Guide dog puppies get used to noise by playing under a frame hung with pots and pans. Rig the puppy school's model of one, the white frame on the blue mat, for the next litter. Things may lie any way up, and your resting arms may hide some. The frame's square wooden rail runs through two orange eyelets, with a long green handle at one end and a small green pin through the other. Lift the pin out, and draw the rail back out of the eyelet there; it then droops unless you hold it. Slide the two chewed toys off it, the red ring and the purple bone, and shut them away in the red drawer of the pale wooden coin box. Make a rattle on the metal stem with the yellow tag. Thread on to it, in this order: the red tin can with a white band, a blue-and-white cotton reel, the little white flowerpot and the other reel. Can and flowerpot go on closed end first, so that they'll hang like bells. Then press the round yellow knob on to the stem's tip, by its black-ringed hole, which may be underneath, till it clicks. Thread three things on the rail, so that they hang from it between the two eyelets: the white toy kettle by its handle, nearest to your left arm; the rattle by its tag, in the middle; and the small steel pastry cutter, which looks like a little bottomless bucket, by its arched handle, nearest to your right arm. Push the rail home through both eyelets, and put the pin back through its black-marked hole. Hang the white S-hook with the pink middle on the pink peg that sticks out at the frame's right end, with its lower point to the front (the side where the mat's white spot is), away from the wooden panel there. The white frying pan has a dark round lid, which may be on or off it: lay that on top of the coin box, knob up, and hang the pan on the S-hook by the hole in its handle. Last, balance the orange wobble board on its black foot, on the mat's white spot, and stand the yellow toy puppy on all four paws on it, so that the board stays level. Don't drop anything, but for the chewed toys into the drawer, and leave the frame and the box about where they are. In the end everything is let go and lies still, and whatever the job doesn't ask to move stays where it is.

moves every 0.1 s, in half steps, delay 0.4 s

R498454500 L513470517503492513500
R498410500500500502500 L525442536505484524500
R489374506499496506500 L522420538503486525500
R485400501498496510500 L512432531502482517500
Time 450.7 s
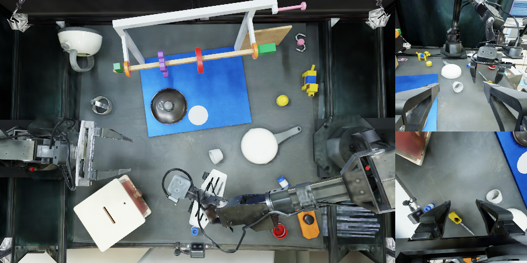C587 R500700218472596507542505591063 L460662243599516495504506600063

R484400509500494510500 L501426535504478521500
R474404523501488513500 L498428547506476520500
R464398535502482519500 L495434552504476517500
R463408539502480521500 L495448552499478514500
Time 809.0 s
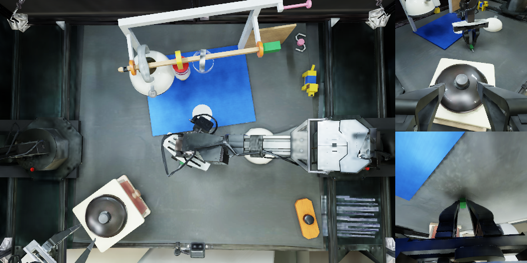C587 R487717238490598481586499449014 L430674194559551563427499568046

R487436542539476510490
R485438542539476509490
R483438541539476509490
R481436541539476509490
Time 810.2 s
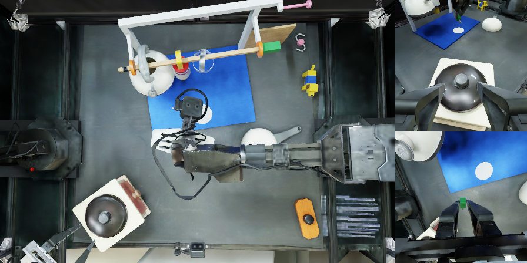C587 R483684259477592533596527492014 L430674194559551563427500569046

R467426530543480507490
R463428531545482508490
R461430530546484506490
R457432529546484504490
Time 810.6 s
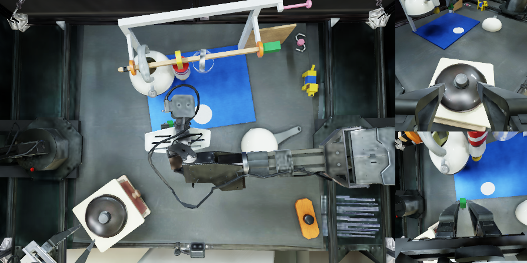C587 R478673266470580551595529512014 L430674194559551563427500569046

R454436533546484504490
R455446539545486502490
R453446545547490502490
R452452553547492500490
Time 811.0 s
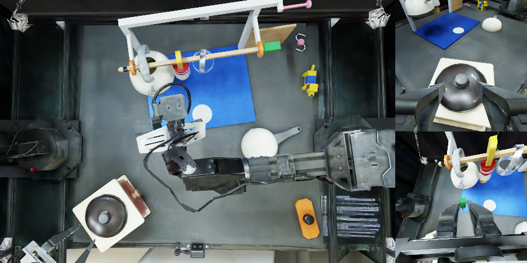C587 R473661273461564567592526529014 L430674194559551563427500569046

R448458558548492498490
R448464569546494498490
R453476567544496497490
R464484552533498497490
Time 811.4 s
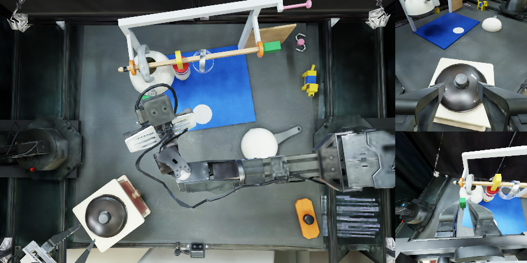C587 R466650279455544577589518542014 L430674194559551563427500569046

R470496543521500498490
R471500537513500499490
R474504535508500500490
R481502529
